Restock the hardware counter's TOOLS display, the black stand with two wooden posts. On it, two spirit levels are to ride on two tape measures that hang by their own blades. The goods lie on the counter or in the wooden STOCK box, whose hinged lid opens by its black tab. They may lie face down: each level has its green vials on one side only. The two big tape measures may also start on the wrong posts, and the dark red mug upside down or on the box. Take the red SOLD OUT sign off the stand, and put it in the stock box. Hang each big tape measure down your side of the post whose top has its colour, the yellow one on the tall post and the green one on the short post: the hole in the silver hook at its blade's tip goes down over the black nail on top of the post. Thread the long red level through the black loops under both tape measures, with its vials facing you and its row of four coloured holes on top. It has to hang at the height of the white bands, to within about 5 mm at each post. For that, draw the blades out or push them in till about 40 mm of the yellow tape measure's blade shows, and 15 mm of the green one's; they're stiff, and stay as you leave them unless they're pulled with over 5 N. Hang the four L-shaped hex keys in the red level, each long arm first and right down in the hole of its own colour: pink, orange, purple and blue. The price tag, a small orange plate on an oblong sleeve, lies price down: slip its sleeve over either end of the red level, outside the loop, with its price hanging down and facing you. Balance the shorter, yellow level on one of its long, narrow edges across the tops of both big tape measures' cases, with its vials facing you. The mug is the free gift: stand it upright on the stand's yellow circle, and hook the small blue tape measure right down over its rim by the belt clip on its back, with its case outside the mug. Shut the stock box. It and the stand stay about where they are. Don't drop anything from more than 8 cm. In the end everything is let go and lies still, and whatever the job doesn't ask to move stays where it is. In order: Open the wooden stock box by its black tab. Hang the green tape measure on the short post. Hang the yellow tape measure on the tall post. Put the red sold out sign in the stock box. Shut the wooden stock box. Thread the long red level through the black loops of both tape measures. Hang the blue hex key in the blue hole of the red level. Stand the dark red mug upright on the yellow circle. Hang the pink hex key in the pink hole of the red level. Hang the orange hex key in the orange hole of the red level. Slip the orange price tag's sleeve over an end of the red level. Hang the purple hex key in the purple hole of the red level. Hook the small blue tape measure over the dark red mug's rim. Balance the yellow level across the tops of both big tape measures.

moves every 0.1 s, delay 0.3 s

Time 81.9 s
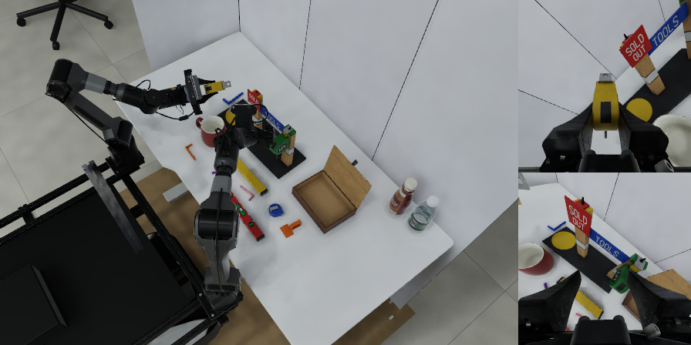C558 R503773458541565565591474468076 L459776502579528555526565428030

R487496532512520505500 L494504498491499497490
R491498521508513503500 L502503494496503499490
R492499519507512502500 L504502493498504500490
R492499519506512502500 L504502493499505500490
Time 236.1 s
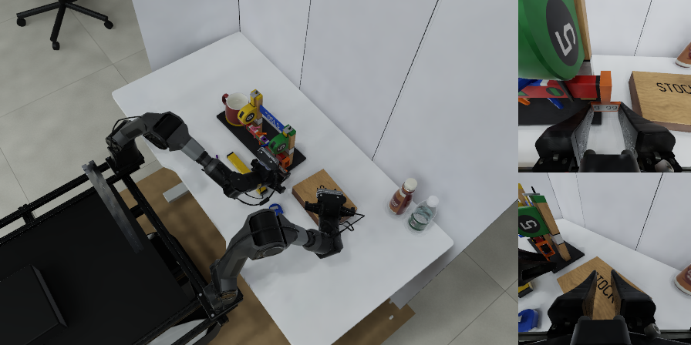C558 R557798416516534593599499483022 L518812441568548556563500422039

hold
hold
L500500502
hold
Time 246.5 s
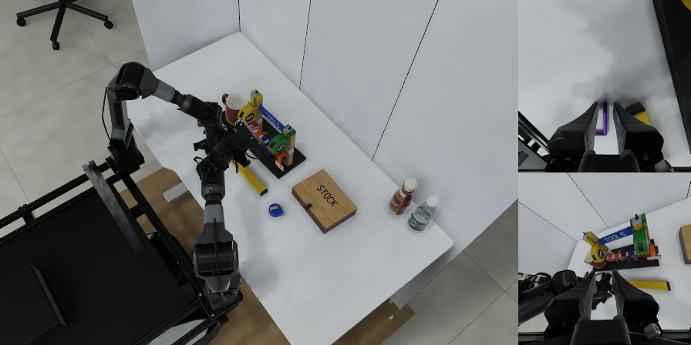C558 R489766443528552580560555443027 L463823460499600500598501518024

L499501500500500501477
L499500500500500500492
L500500500500500500495
L500500500500500500495
L499500500500500500495
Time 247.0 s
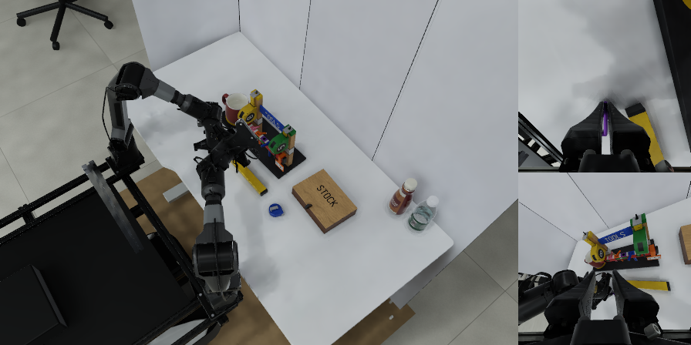C558 R489766443528552580560555443027 L463823460498600500598502518006

L499489500
L499478500
L498471499498499500495
L499466498495497498495
L498469496489495496495
L497473494485493494495
L498475492482492492495
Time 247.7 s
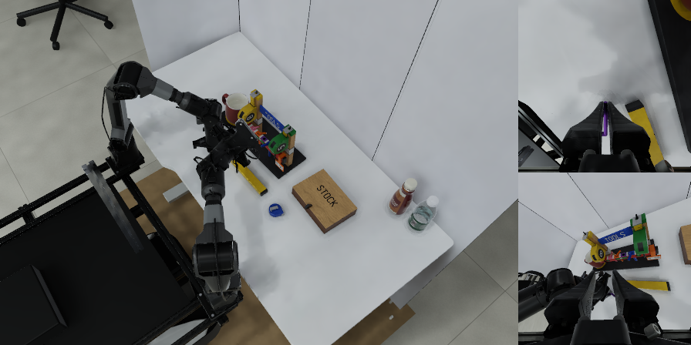C558 R489766443528552580560555443027 L462818460497600498598503519006

L497476491482491491495
L500475492482490489495
L503473493483490487495
L507471495484490486495
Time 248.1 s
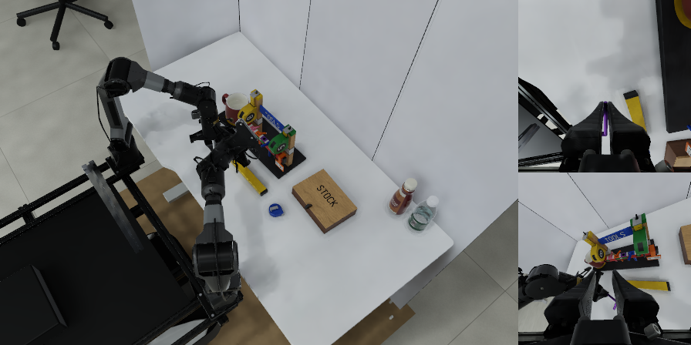C558 R489766443528552580560555443027 L460809458505597478595502530006

L508470496484490485495
L509469498485490484495
L509468500486489483494
L515467500487490483494
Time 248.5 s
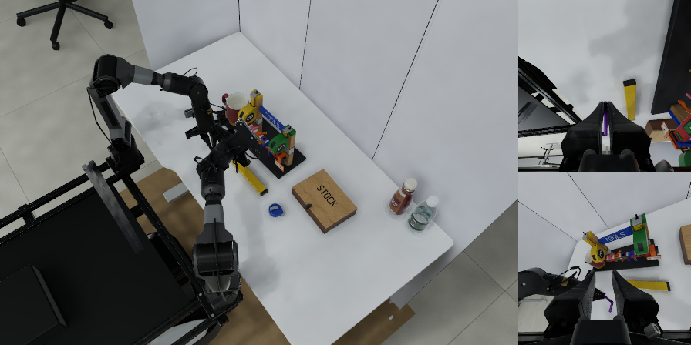C558 R489766443528552580561555443027 L461802457519591463592498540007

L520466500487490482494
L532465498486492482494
L541465497486493481494
L539470498489495484494
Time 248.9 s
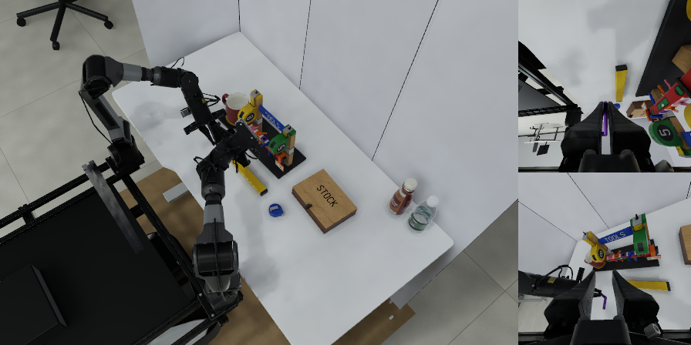C558 R489766443528552580561555443027 L465794457538580453585491552007

L534477500492496488494
L526483501495497492494
L520486501496498493494
L516488501497498494494
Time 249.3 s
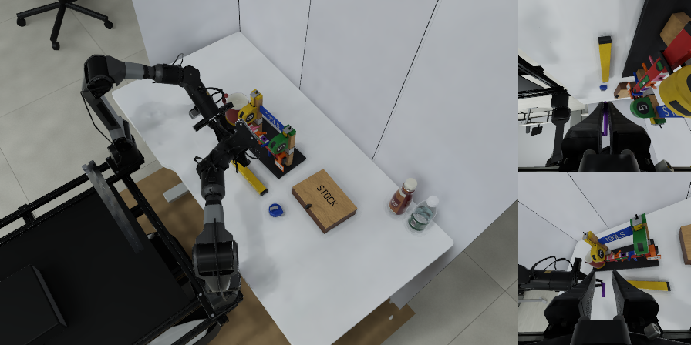C558 R489766443528552580561555443027 L477785456553565445579486559007

L514488500497499494494
L514488501498499495494
L513489501498499495494
L513489501498498495494
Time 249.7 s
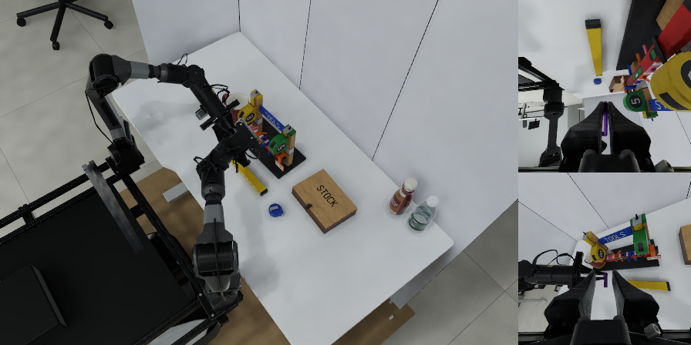C558 R489766443528552580561555443027 L480784456556561444578485561007

L511490501498498496494
L509491501499499496494
L506491500500500497494
L505492500
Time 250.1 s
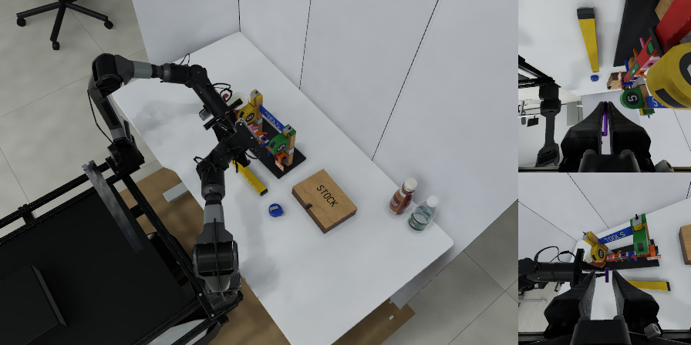C558 R489766443528552580561555443027 L483782456558558443576484563007

L504493500
L503494500
L503494500
L502494500
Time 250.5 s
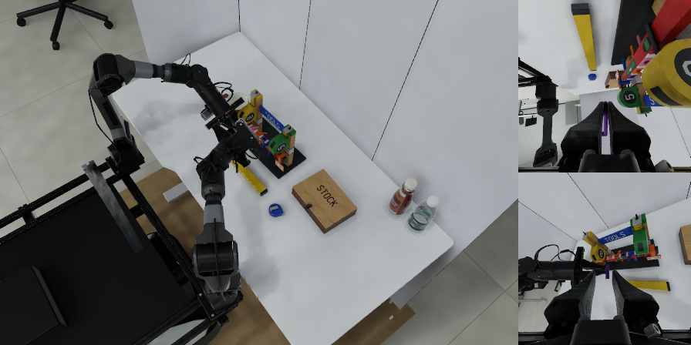C558 R489766443528552580561555443027 L484782457559557443576484563007

L502496500
L501498500
hold
hold
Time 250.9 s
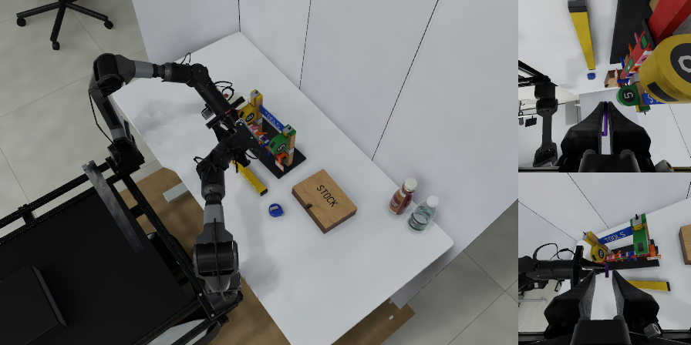C558 R489766443528552580561555443027 L485781457560557443576482563007

hold
R503504505
R506508510
R505507510
R505508511501500501500
R505507512
R504506510
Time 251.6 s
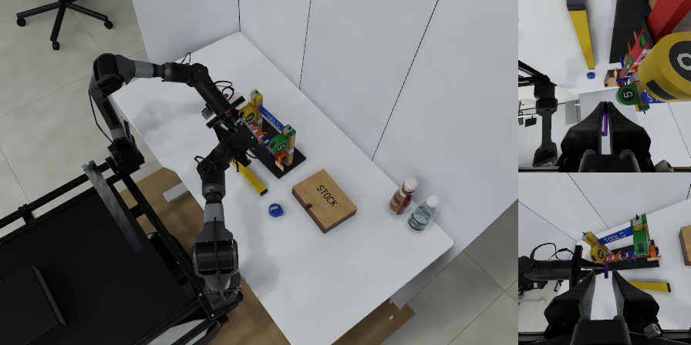C558 R490767445529552580561555443027 L485780457560556443576482563007

R503506510
R502506510
R503506510
R503506509
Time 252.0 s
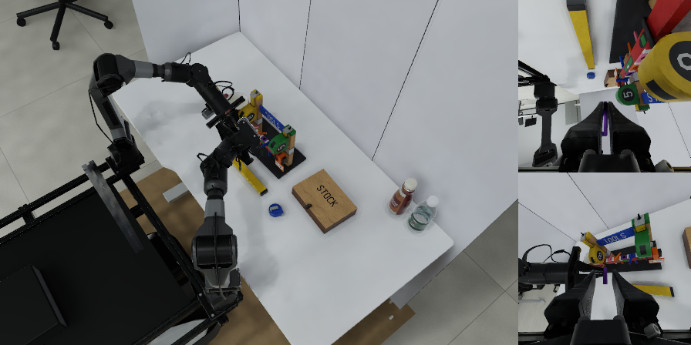C558 R491769447529552580561555443027 L485780457560556443576482563007

R503506509
R503506510
R502504508
R502503505
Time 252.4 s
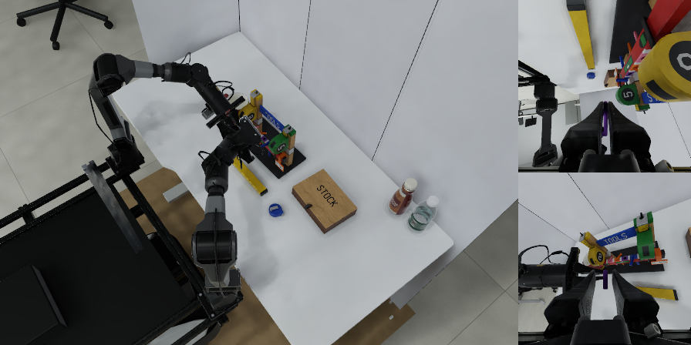C558 R492770449529552580561555443027 L485780457560556443576482563007

R501502503
R501502503
R501502503
R501502502
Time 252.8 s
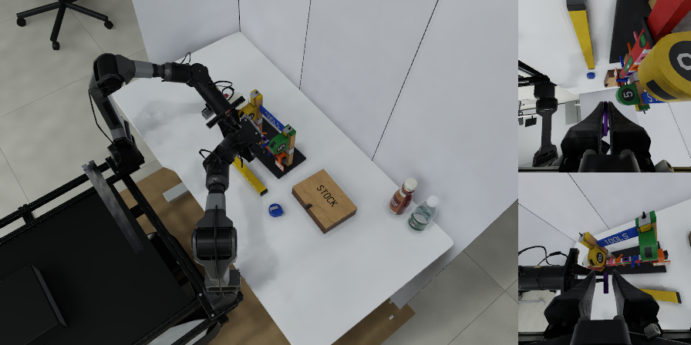C558 R492771451529552581561555443027 L485780457560556443576482563007

R501501502501500502473
R500501501500500501473
R500502500500500501487
R498500501500499501493
R498500501500499501493
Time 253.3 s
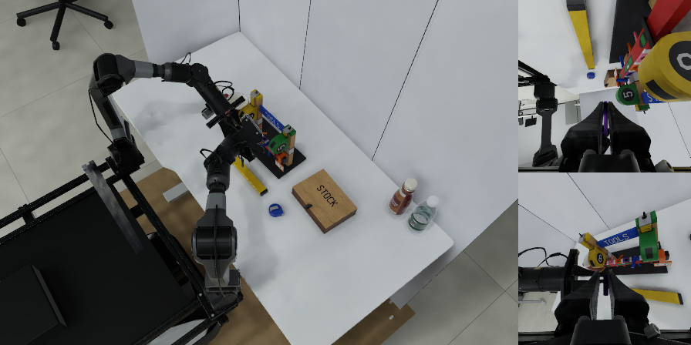C558 R493771451529552581560555443007 L485780457560556444575482563007

R498500500500499501493
R498500500
R498501500
R498500500
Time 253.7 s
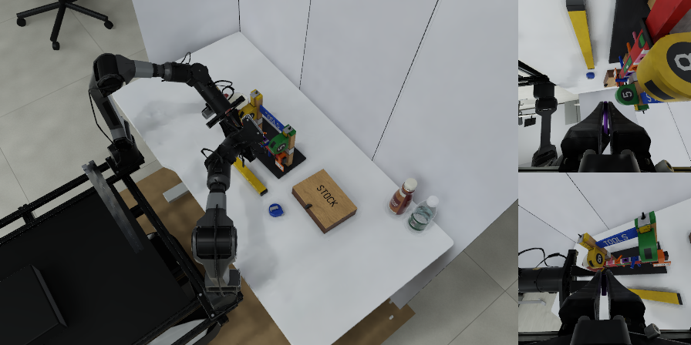C558 R493771451528552581560555443007 L485780457560556444575482563007

R498500500
hold
L499500500500500500514
L499500499500500500512
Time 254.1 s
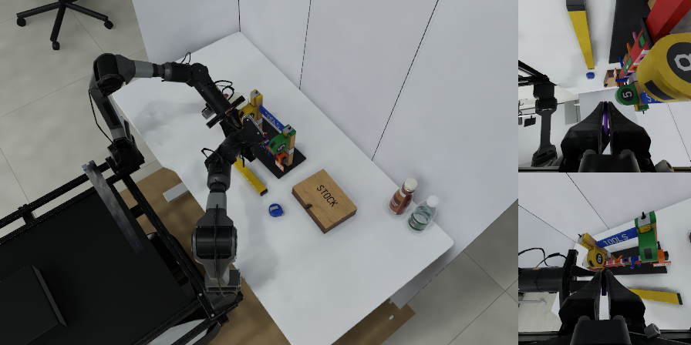C558 R493771451528552581560556443007 L485780457560556444575483563007

L500500499500500500508
hold
R502501499
R502501499
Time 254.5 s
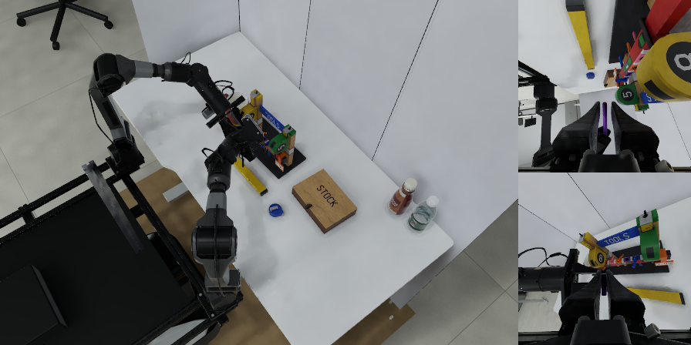C558 R492771452527552581560557444007 L485780457560556444576482563018

R502501499 L491493508
R502501499 L482485515
R502501499 L473484519
R502501499 L469488520
R506502504493502496494 L465503514
R510503508487503492494 L462516510
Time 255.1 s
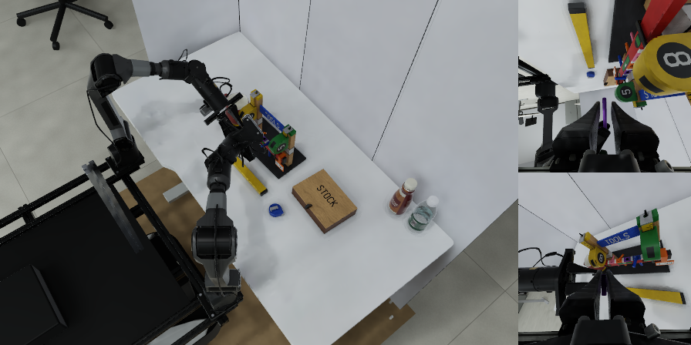C558 R492771452527552581560557444007 L481776462561555444575481563018

R511504512483503490494 L461524507
R511504512482503490493 L462526505501501501500
R507503508487502494494 L475516503
R508502508487502494494 L487507501
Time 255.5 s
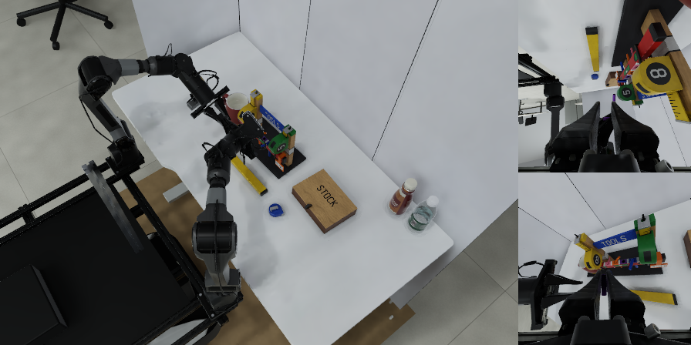C558 R495772453533558574562546436007 L470780465560556444575483564018

R509502510485502493494 L495501500
R511502512482502491493 L497499500
R511504512481503490494 L498499500
R512504511482503490494 L498499500
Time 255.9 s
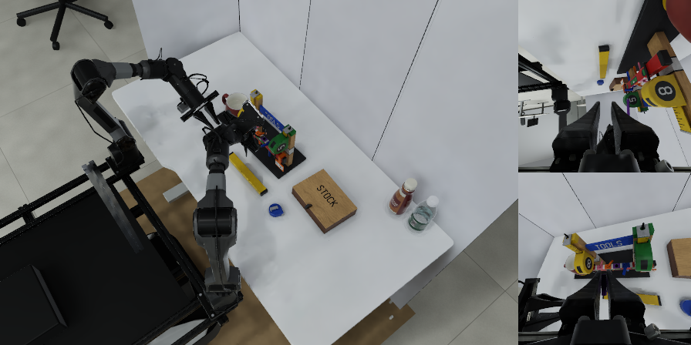C558 R499773457541567562563529428007 L464784466560557444576482563018

R511504510483503491494
R508502506488501494494
R507503504493500496493
R507504503496500498493
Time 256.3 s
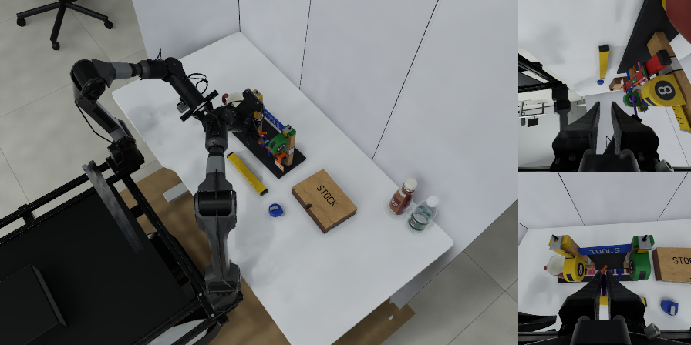C558 R503774461550573546562507422007 L464783466560557444576482563018

R507504503
R508504502
R509504502
R508505502
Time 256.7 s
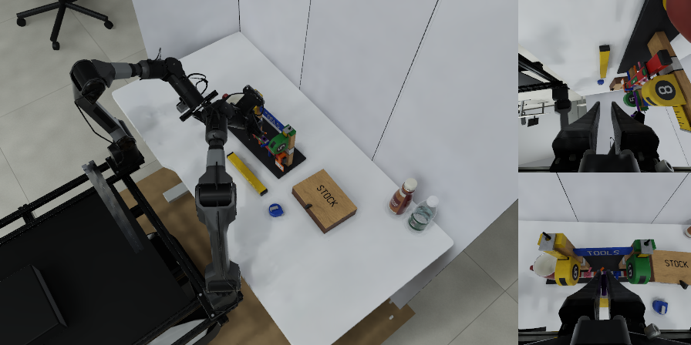C558 R504777462552575541562499422007 L464783466560557444576483563018

R507506503
R506505503
R504502502
R503500502
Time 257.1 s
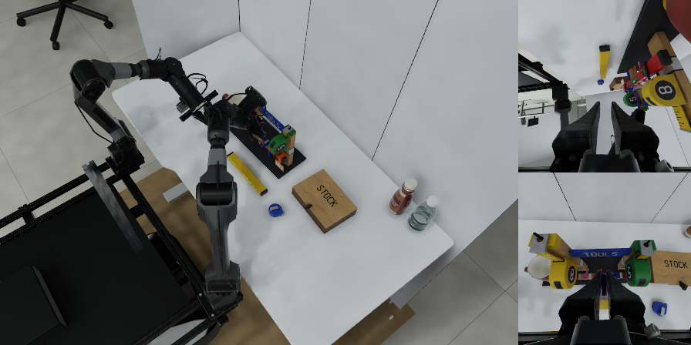C558 R506778462552575540562499421007 L464783466560557444576483563018

R503500502
R503500502
R503500502
R503500501
hold
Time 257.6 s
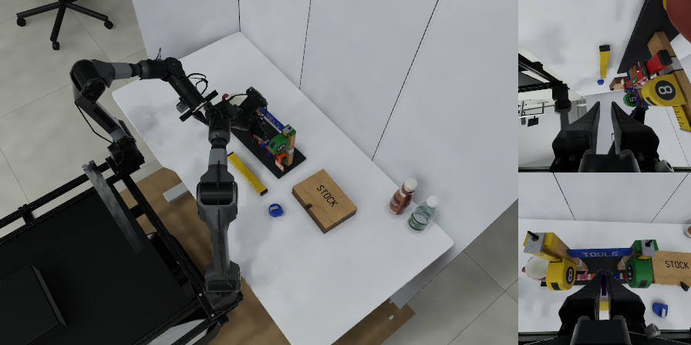C558 R506779462552575540562499421007 L464783466560557444576483563018

hold
hold
hold
R501502500
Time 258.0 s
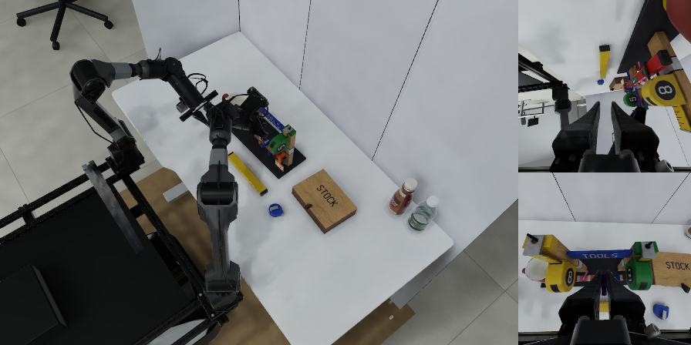C558 R507779462552575541562499421007 L464783466560557444576483563018

R502505500
R501504500
R500502500
hold
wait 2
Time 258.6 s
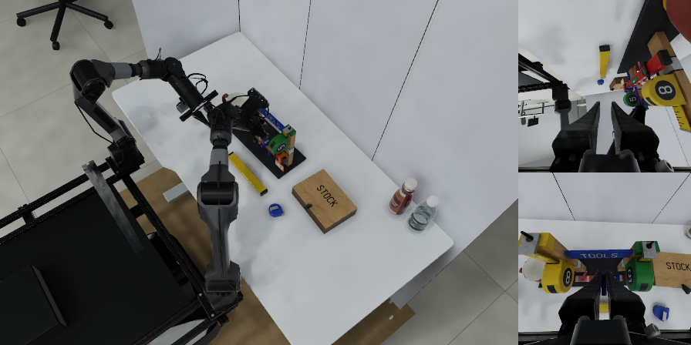C558 R507780462552575541562499422008 L464783466560557444576483563018

R500502500
R500504499
R500506500
R500506500
R501506500
R501508500
R501507500
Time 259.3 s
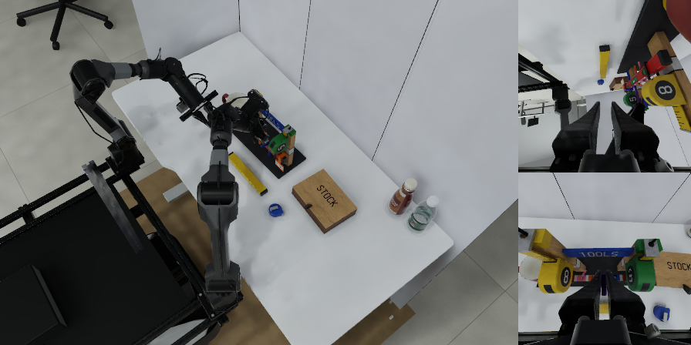C558 R507782462552575540563498422008 L464783466560557444576483563018

R501507501
R501507501
R501507500
R501508500
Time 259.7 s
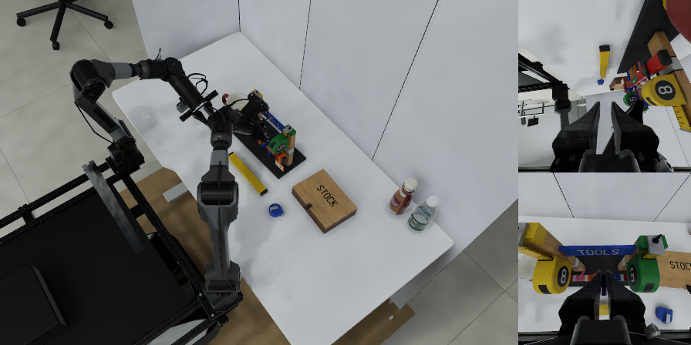C558 R507784462552575541563499422008 L464783466560557444576483563018

R501508500
R501507501
R501508501
R501508500
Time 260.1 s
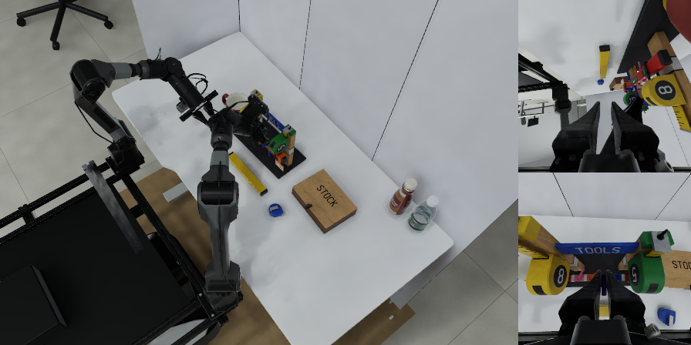C558 R507787462552575541563499422008 L464783466560557444576483563018

R501508500
R501508500
R501508500
R501508500
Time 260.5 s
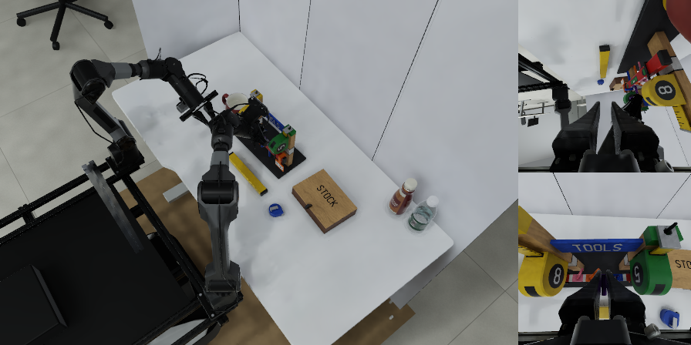C558 R507789462552575541563499422008 L464783466560557444576483563018

R501505500
R501502500
R501501500500501500514
R501500500500501500509
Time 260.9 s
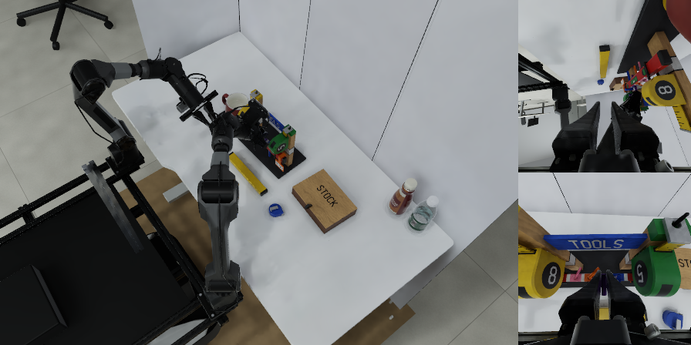C558 R507792463552575541563499422008 L464783466560557444576483563018

R501500500500501500505
hold
hold
hold
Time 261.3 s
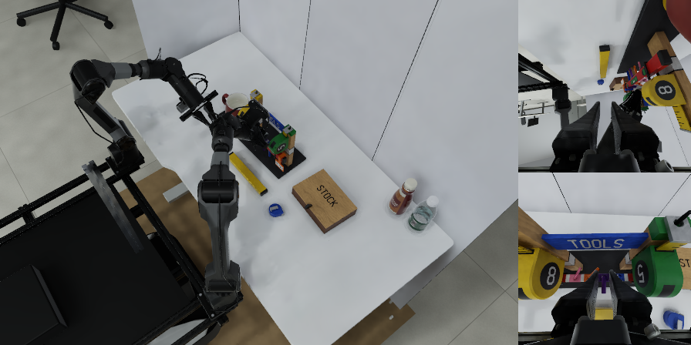C558 R508792463553575541562499422016 L464783466560557444576483563018

R499497498
R497495497
R495493496
R494491496
R493489495
R494489496
R493488496
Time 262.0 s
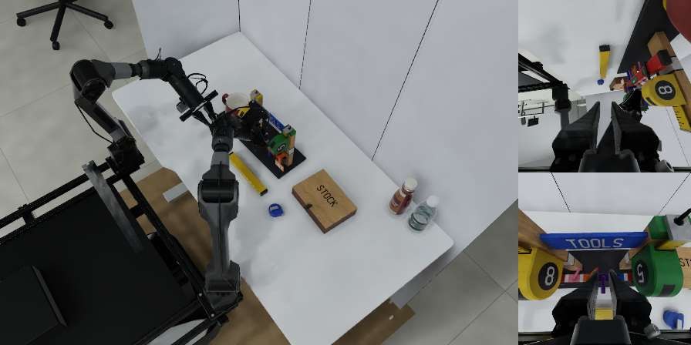C558 R508792462553575540562498421016 L464783466560557444576483563018

R492488495
R491488495
R491488495
R491488495
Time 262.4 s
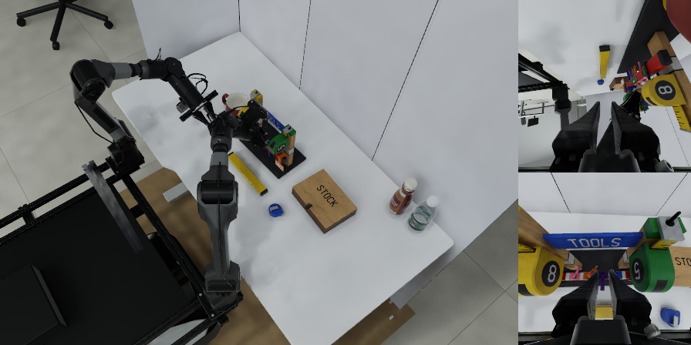C558 R507790461553575540562498421016 L464783466560557444576483563018

R493490496
R494492497
R495493498
R495494498
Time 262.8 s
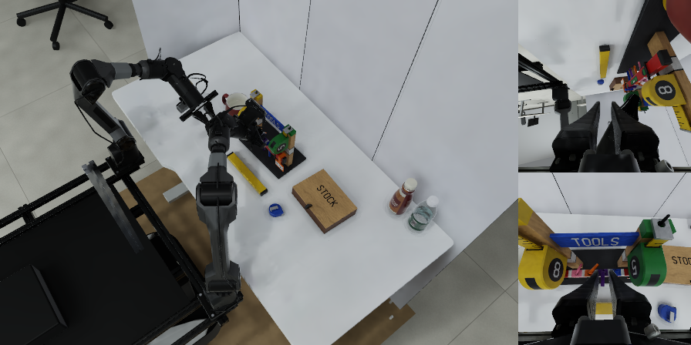C558 R505788460554574540562498421016 L464783466560557444576483563018

R495494498
R495494498
R496495499
R498497499
hold
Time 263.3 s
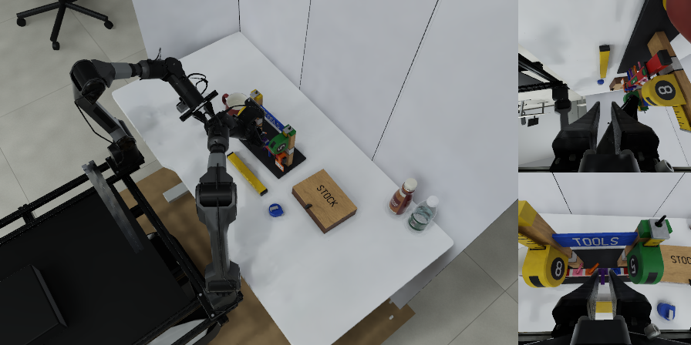C558 R505787460553575540562499421016 L464783466560557444576483563018

hold
hold
hold
R490496490499499499500
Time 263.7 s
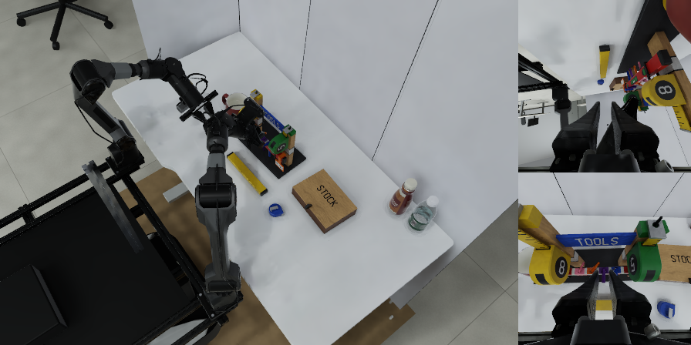C558 R504786460553575541562499421016 L464783466560557444576483563018

R479492480498498500500
R479492479
R490501475493495500512
R499511470487491500512
R505518464483486501518
R507519462482484501512
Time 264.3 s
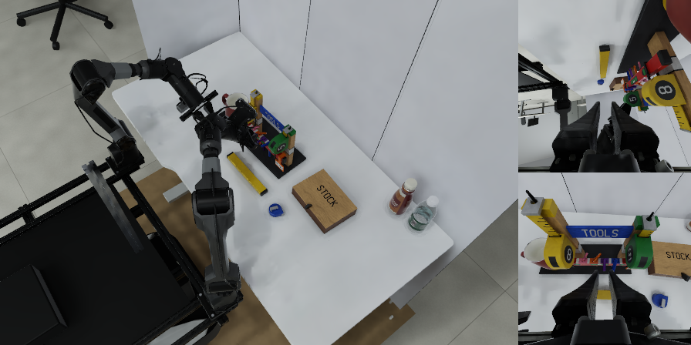C558 R497782454551575542565498424021 L464783466560557444576483563018

R507520463482483502517
R506520465483482503512
R507522467484481504517
R507523468486480505512
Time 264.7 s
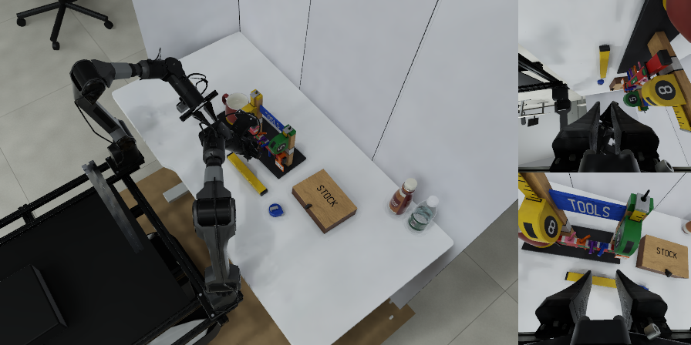C558 R499787442544583533576485437044 L464783466560557444576483563018

R508524470487480506506
R509525471487480506500
R511526473489479507500
R513527475490479509500
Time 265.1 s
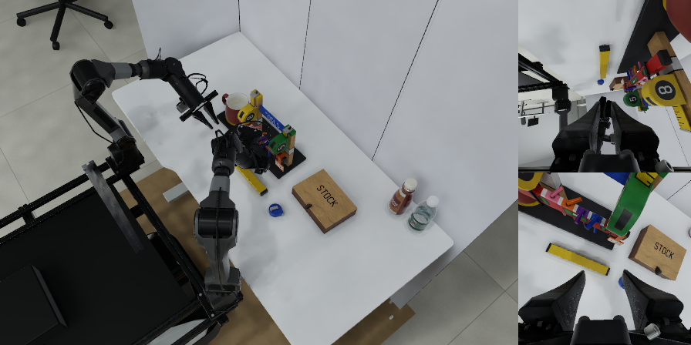C558 R501794431533591525589480459061 L464783466560557444576483563018

R514526477493479510500
R514525478495478510500
R514523479499478510500
R514520481502479509500
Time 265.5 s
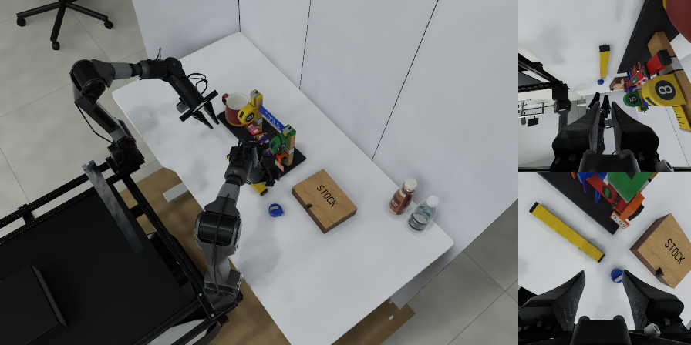C558 R505803421515597518598487486061 L464783466560557444576483563018

R510514488503486506500
R509511491505488505500
R510510491506490504500
R510510491506490504500
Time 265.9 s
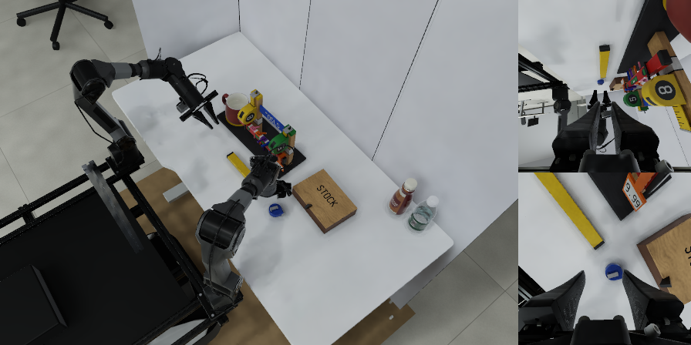C558 R508809415502598519600497507061 L464783466560557443576483563018

R507508494505493502500
R507506496505495501500
R507506496505496500500
R508506495505496500500
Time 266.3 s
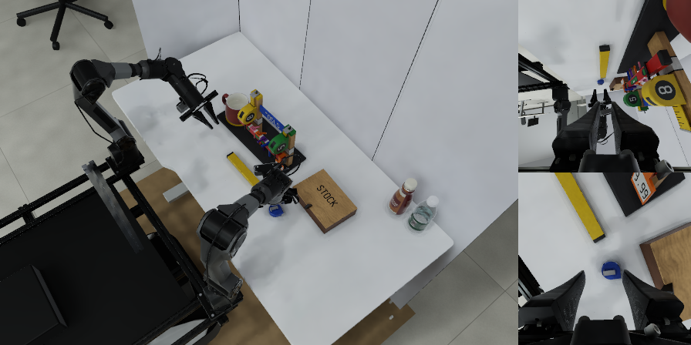C558 R511811413495597525598501518061 L464783466560557443576483563018

R508506495505496500500
R508506494505496501500
R507505495505496501500
R505505497503498500500
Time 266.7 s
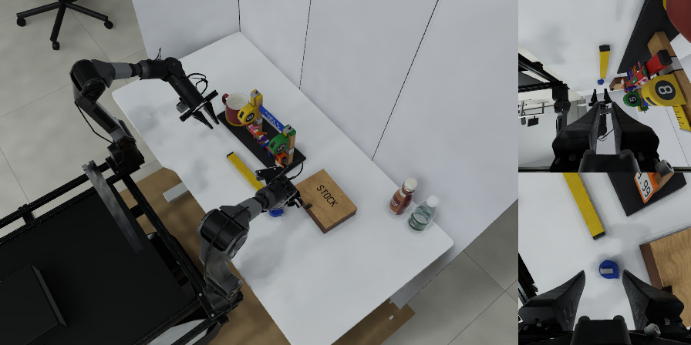C558 R512812411492595529597500524061 L464783466560557443576483563018

R503504498
R502504499
R502504499
R502504499
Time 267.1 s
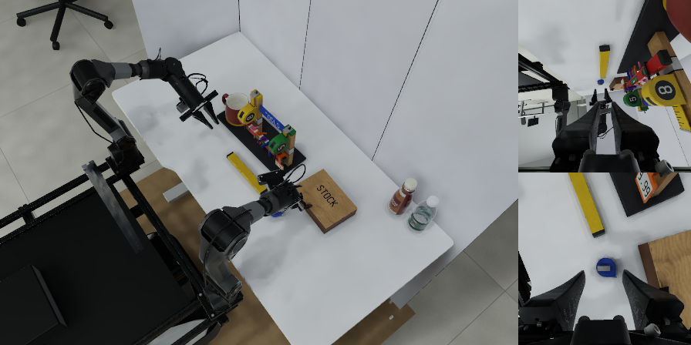C558 R513812410491594532596499529061 L464783466560557443576483563018

R502504499
R502503499
R501502499
R500502500
